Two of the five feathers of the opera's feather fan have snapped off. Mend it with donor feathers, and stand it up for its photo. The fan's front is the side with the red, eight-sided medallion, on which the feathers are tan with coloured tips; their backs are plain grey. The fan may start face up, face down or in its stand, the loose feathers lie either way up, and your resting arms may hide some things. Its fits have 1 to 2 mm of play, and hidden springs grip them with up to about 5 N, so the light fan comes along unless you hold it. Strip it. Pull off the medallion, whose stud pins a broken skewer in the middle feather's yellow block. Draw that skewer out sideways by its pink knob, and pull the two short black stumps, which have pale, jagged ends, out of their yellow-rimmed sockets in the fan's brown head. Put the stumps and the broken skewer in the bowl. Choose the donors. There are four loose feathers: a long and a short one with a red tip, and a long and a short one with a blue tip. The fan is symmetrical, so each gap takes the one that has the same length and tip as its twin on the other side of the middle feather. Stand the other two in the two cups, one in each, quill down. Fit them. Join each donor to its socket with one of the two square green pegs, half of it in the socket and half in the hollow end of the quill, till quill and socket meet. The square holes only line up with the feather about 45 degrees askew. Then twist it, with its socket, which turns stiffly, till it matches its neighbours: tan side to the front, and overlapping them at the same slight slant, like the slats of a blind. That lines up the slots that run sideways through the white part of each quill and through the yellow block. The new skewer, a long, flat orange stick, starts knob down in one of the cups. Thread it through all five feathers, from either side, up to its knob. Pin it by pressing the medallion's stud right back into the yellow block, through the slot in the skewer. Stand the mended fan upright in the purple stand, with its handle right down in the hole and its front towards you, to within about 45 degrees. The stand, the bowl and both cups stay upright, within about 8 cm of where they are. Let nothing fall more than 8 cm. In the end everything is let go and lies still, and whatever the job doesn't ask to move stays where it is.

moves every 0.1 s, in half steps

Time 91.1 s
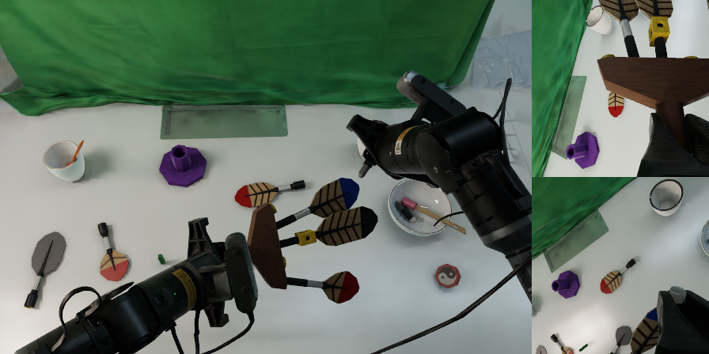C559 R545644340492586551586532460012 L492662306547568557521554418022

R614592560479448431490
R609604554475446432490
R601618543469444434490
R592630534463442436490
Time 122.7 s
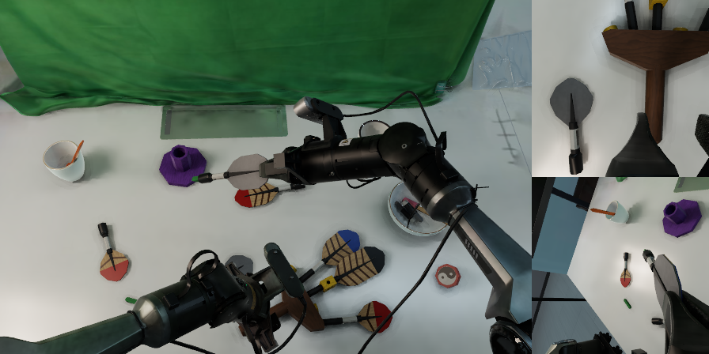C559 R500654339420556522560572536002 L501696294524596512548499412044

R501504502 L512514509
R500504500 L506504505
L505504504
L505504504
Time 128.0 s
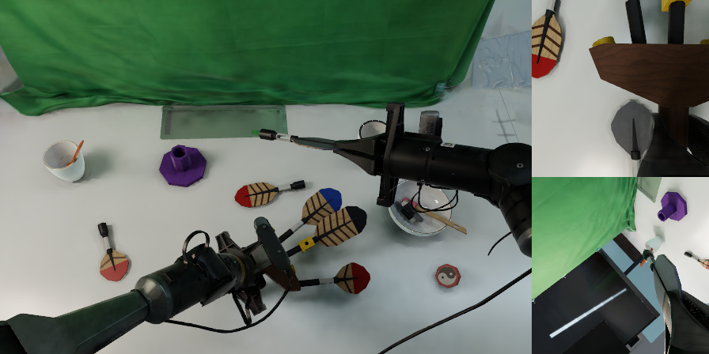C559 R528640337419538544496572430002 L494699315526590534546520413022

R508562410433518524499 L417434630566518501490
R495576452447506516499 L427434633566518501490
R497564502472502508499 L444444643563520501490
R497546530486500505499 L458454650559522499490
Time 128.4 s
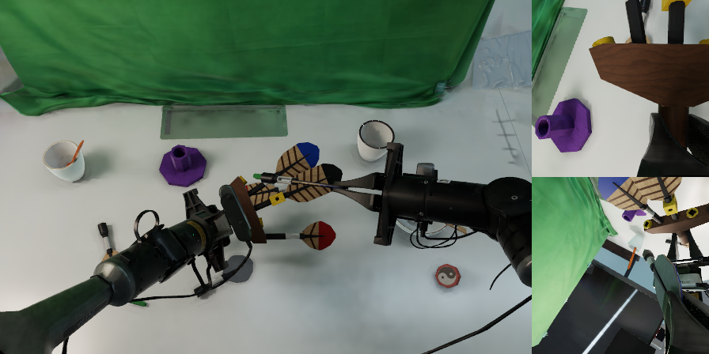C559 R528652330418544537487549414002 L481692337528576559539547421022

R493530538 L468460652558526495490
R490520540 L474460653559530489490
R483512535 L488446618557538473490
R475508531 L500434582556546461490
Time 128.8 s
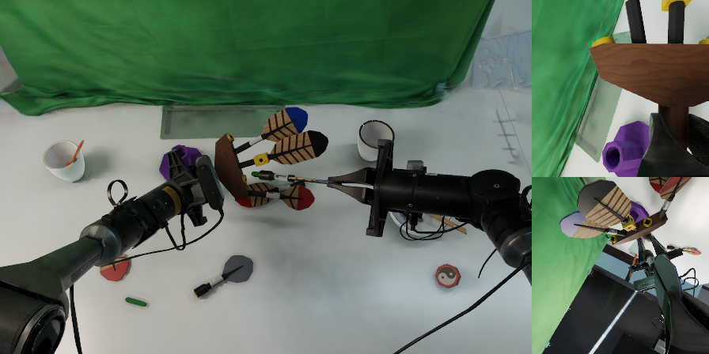C559 R527657335418544536486547413002 L474690360542555572532566432022

R480500520 L510430537547548456490
R488494511 L513430508537548456490
R495490506 L511440492526540464490
R495490504 L510448483519532471490
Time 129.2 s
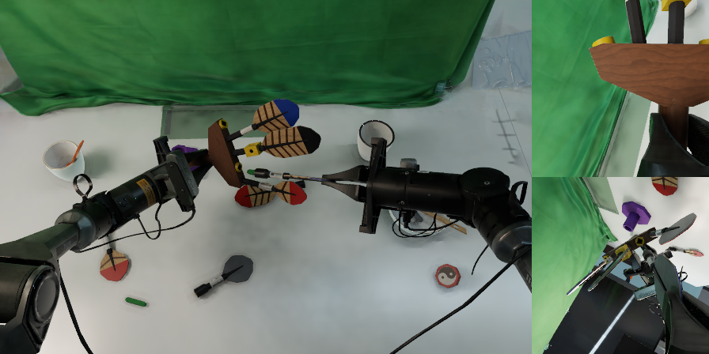C559 R525658337418544537486547413002 L473683364566531569532571438022

R495490504 L509462486513520481490
R495490504 L508472491508512487490
R497492502 L509480496504506492490
R498494501 L509482496504504495490
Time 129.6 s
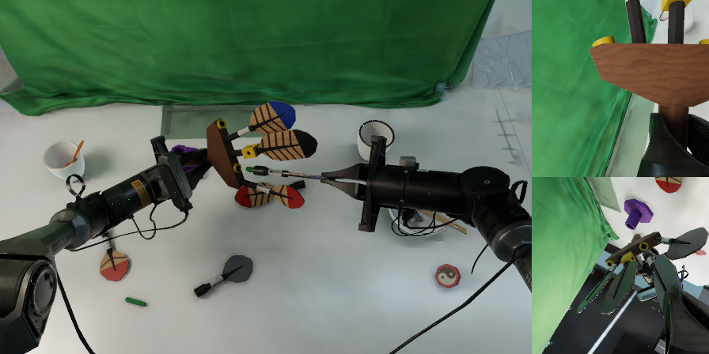C559 R525657337418543537486548413002 L474681363571525566532572438022

L508482497504504495490
L508482497504504495490
L506484498502504496490
L506488498
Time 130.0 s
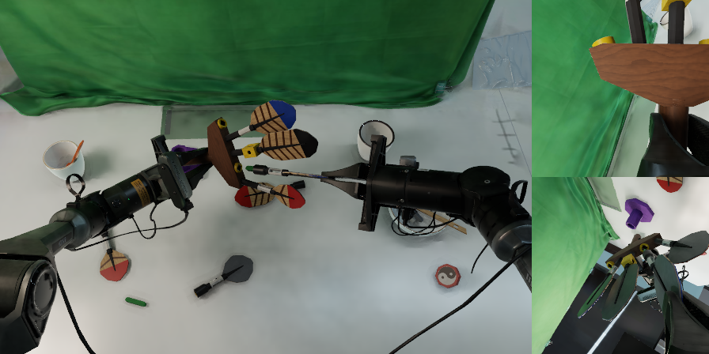C559 R525657337418543537486548413002 L475680363572524565532572438022

L504492499
L502494499
L500496500
L500496500
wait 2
L504496499
L510494497500502500490
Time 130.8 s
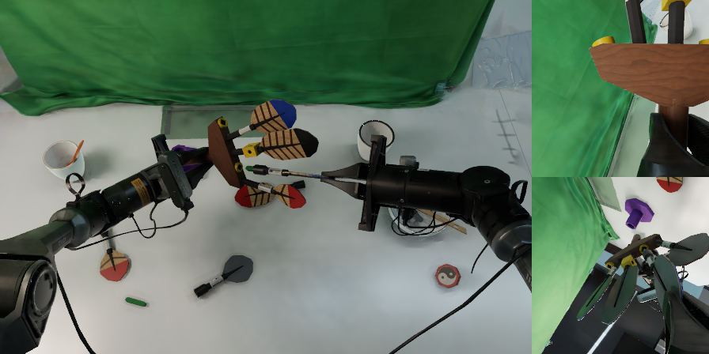C559 R525657337418543537486548413002 L475680362573523565533571438022

L513492498497504500490
L518492494497506500490
L516496495
L510500497
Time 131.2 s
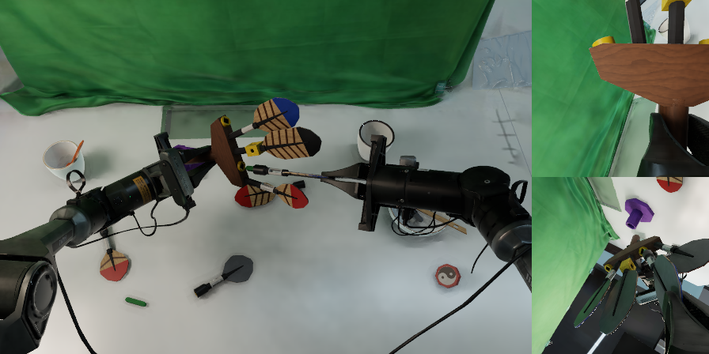C559 R525657337418543537486548413002 L476678362574523563532570437022

L506500498
L506502498
L504502499
L504502499
hold
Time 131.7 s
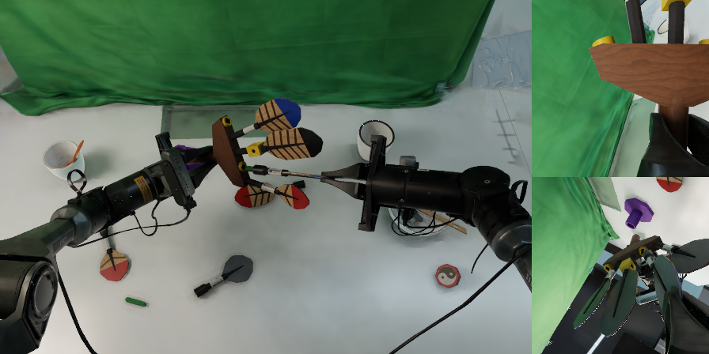C559 R525657337417543537486548413002 L477678362575523562531570436022

hold
hold
hold
hold
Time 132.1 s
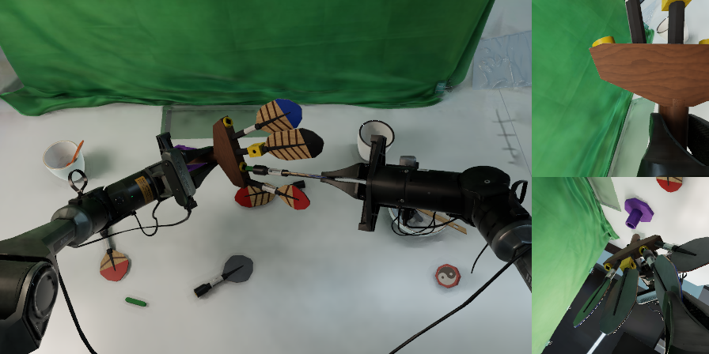C559 R525657337417543537486548413002 L477678362574524562531570436022

hold
L502500499
L503500498
hold
L503500498
hold
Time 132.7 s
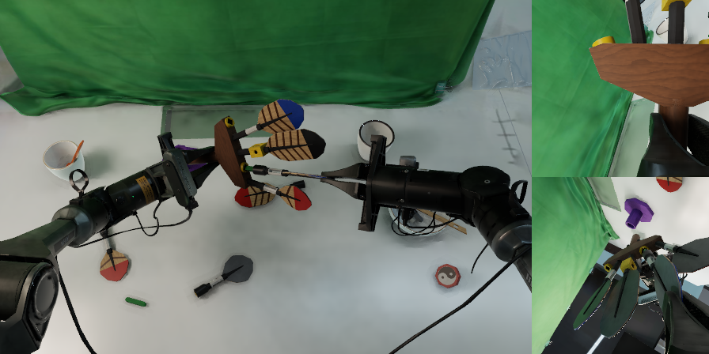C559 R525657337417543537486548413002 L478678362575524562531571436022

hold
L502502499
L502502499500500500490
L505500496
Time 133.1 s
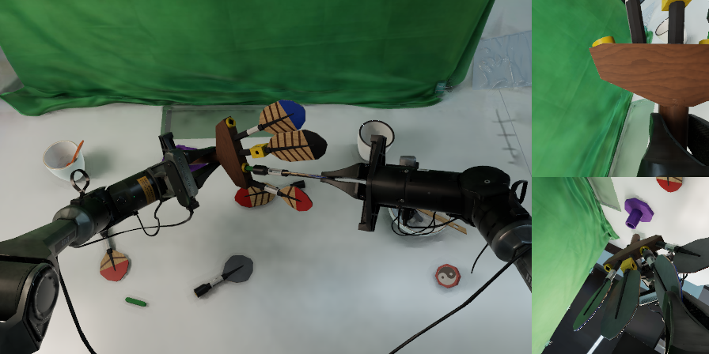C559 R525657337417543537486548413002 L478678362575524562530571436022

L505500496499502498490
L503500498
hold
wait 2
L506498495
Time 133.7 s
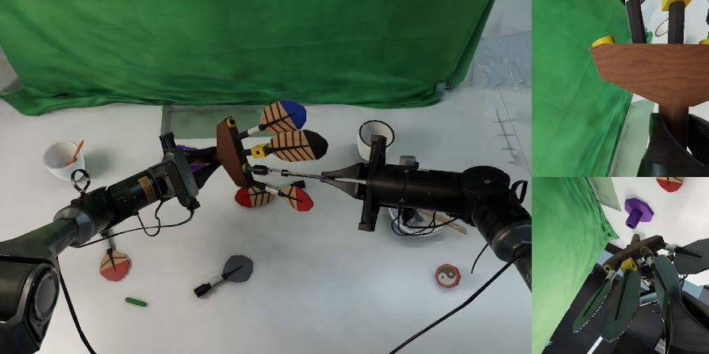C559 R525657337417543537486548413002 L479678361575524562530570436022

L510496493
L511494492
L513494491
L512496489497498500490
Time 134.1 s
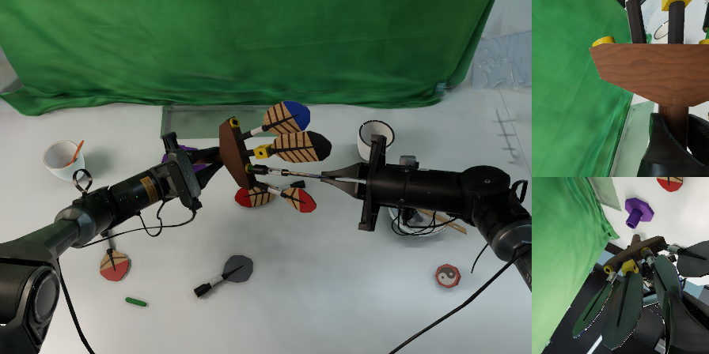C559 R525657337417542537486548413002 L480677361575524561530571436022

L512496489
L516494488
L521492485
L521490485
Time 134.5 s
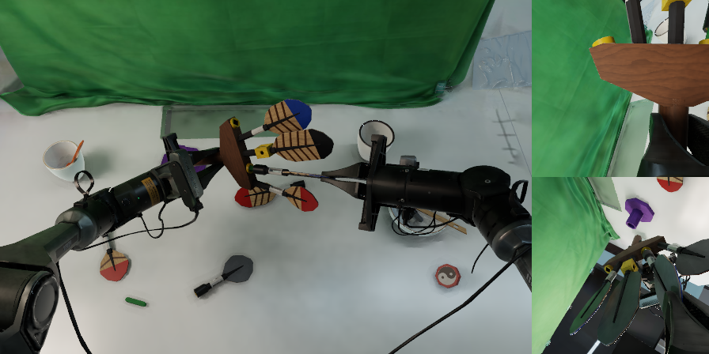C559 R525657337417543537486548414002 L480677360573526563531570436022

L525488484500502497490
L530486480
L532486479
L530486480502506496490
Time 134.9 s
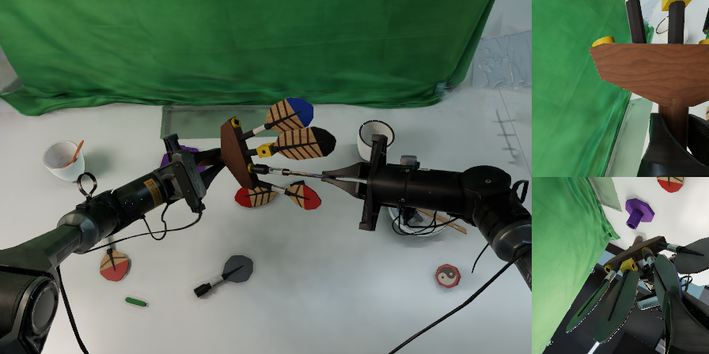C559 R525657337418542537486548414002 L481677360572527564532570436022

L527486483502508496490
L523488483503506498490
L519490486502506496490
L519490486502506496490
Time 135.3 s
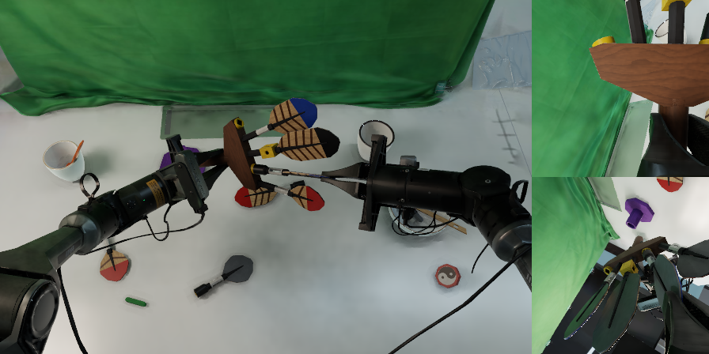C559 R525657337417542537486548413002 L482676359572526564532570436022

L516492488503506498490
L516492488503506498490
L515492489502506499490
L514492492502506499490
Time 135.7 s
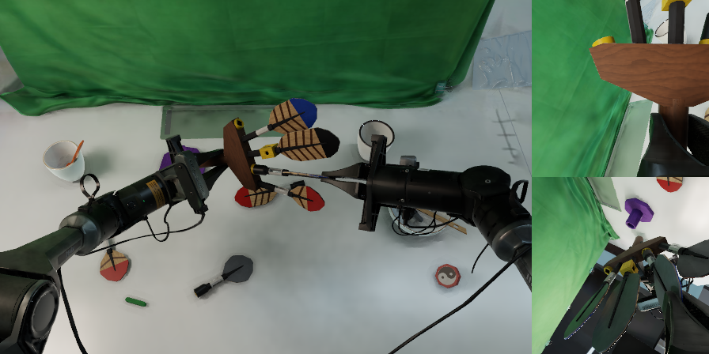C559 R525657337417543537486548413002 L482676359572526564532570436022

L514492492502506499490
R500502500494502505499 L514492492502506499490
R500502500488506507499 L514492492502506499490
R500502500477512512499 L514492492503506498490
R500502500469516515499 L514492492503506498490
R500502500460520520499 L514492492502506499490
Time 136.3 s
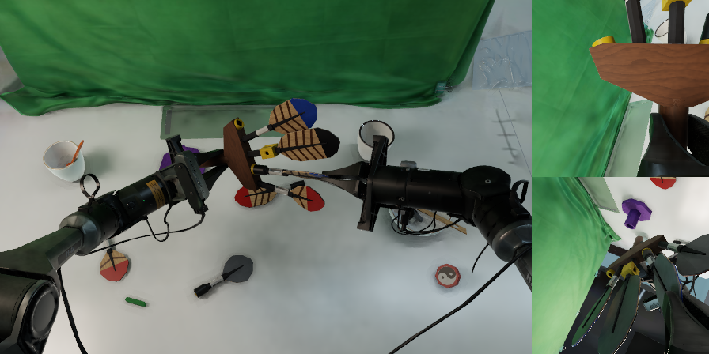C559 R525657337417542537478537410002 L482676359572526564532570436022

R502502499454522522499 L514492492502506499490
R502504499446526525499 L514492492
R502504499443528527499 L514492492
R502504499445528526499 L512492493
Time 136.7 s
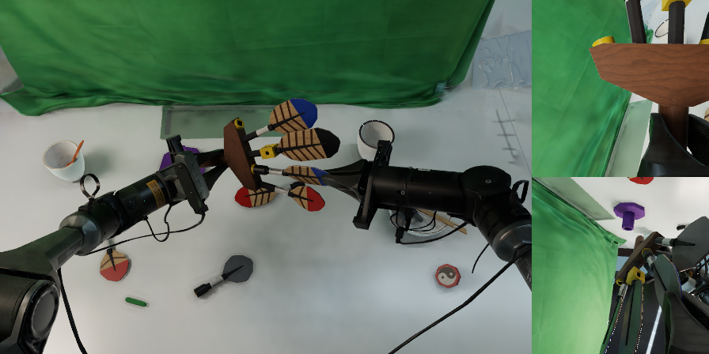C559 R525657337417542537462507408002 L482676359572526564532570436022

R502504499446526525499 L512492493
R502504499455522520499 L512492493
R502504499463518517499 L512492493
R502504499472514513499 L512492493
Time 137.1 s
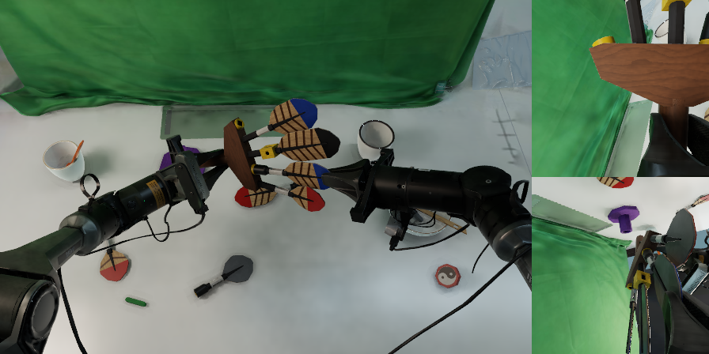C559 R525657337417542537452482414002 L482676359572526564532570436022

R502504499480510510499 L512492493
R502504499488506507499 L512492493
R502504499492504503499 L512492493
R502504499494502502499 L512492493
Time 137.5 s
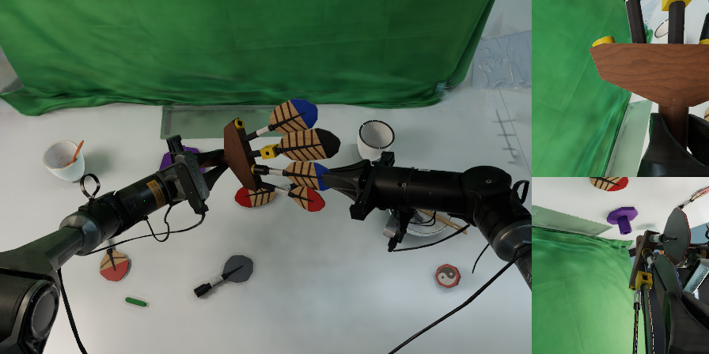C559 R525657337417542537450476417002 L482676359572526564532570436022

R502504499 L512492493
R502504499 L512492493
R502504499 L512492493
R502504499 L512492493
R502504499 L512492493
R502504499498502501518 L512492493
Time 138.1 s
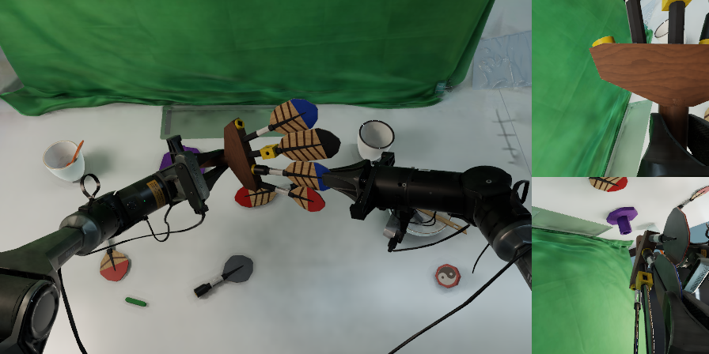C559 R525657337417542537450475417005 L482676359572526564532570436022

R502504499498502501518 L512492493
R502504499498502501512 L508494494
R502504499 L498496501
R504502502 L475508516498492501490
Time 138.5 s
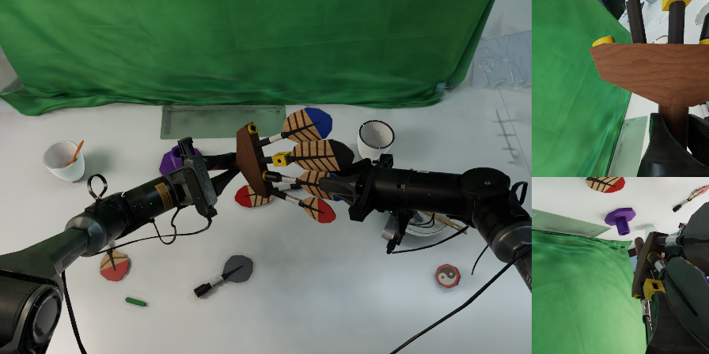C559 R525657336417542537450474417019 L488674355577523559529570435022

R505502504 L473512520497490502490
R505500504 L477510517497490502490
R504500502 L482510513497492502490
L489508508
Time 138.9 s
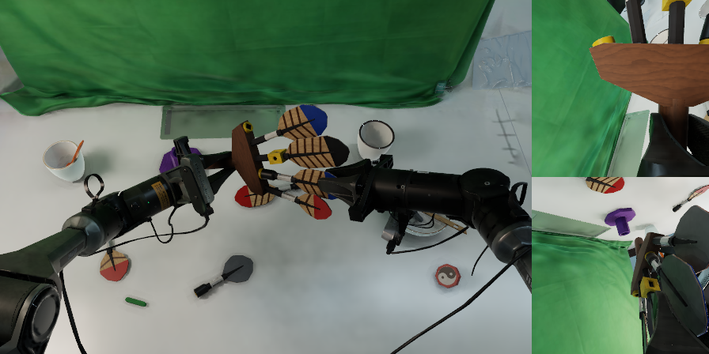C559 R525658336417542537450474417019 L486674357575525561529570435022

L495504506
L498502504
R509494498
R515492494
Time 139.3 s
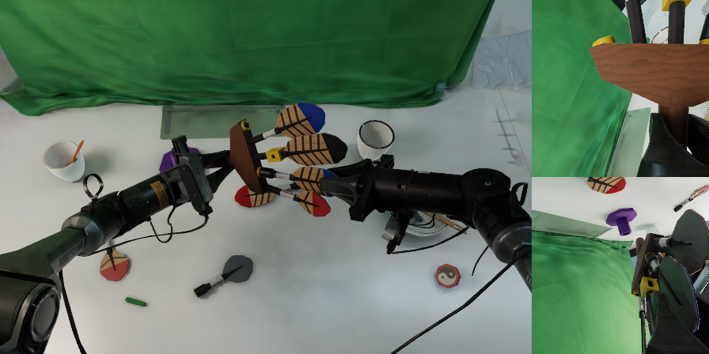C559 R525657336417542538449474418019 L485675357574525562530570435022

R530484483
R537478473499500498500
R541476465
R542478462
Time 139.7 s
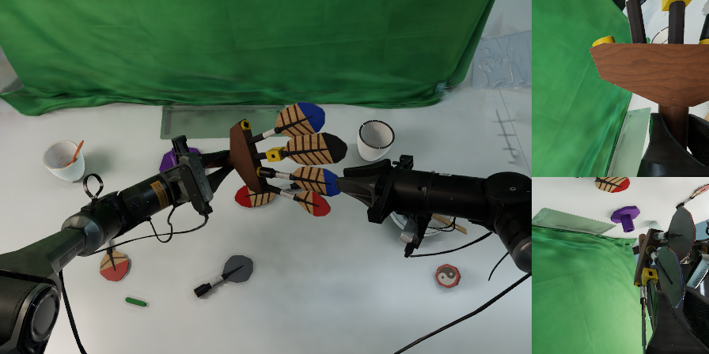C559 R532654334418542540447475419019 L485674357574525562530570435022

R534482468 L506506505497494502490
R524488472497498500500 L513510511492488503490
R513494481 L527520510483476507490
R505498486 L542528506475470511490
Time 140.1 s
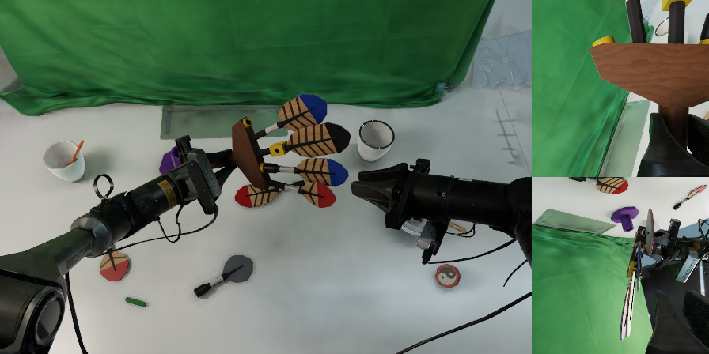C559 R536652331419542540447475419019 L487678359567531567535566434022

R500500490 L558546477458464514490
R500500490 L565552453447462516490
R498500491 L564556415439466518490
R498500491 L558556390435472516490
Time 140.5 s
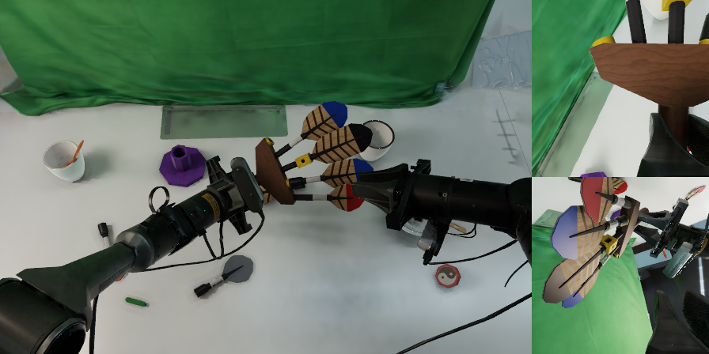C559 R536651330418542540447474419019 L497689350548559565544548424022

R500500493 L548552373437478516490
R499500496 L539544364440482517490
L534534356446490517490
L530528352449494518490
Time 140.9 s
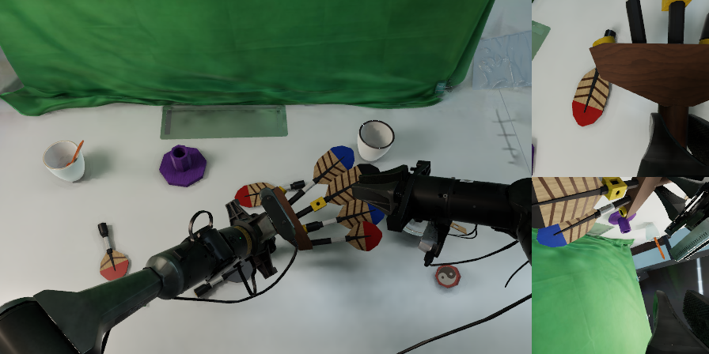C559 R536651330418543539448474419019 L503698328534583545549525416022

L526520349450500517490
L523516349452504515490
L517516364458506514490
L511520380467510512490
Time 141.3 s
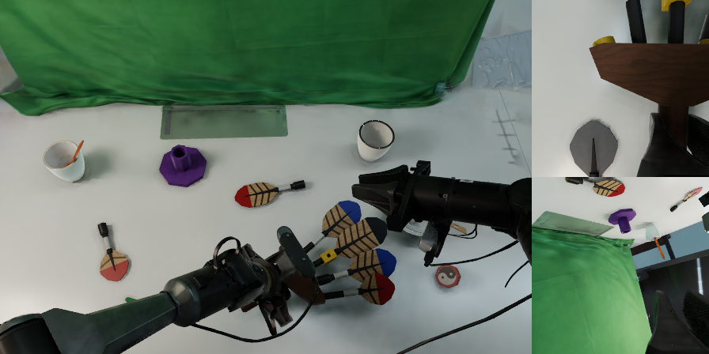C559 R536651330418543539448474419019 L507702304527594520549505413022

L506530426482510509490
L500540463492508506490
L494546485499506506490
L494548492501508504490
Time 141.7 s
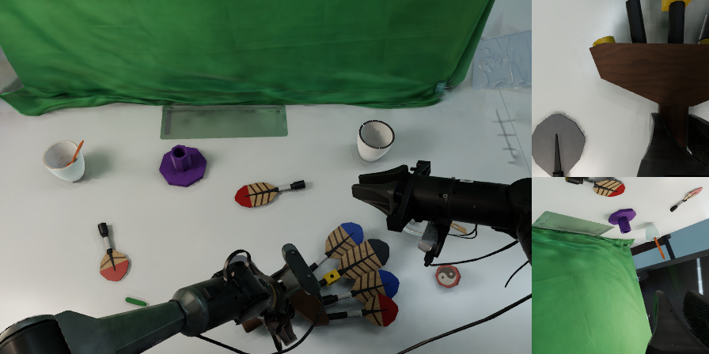C559 R536651330418543539448474419019 L508707298526595514549500413022

L494532492501508504490
L495518494502508503490
L494510495502508503490
L494510495502506503490
